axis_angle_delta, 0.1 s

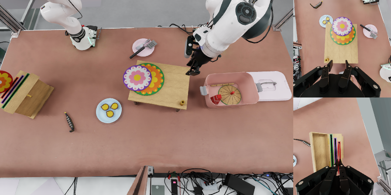R 495 -848 351, -1 -2 -100, -39 -92 3, 6. L 475 236 382, -5 -24 -97, -98 18 0, 51. Camera 869 35 1046, -34 -2 -94, 0 100 -2

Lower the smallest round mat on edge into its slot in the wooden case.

right position: 0.2 0.0 -1.0; rotation: -0.15 0.41 0.90 0.4; gripper: 0.0
left position: 0.0 0.0 0.0; gripper: 5.0
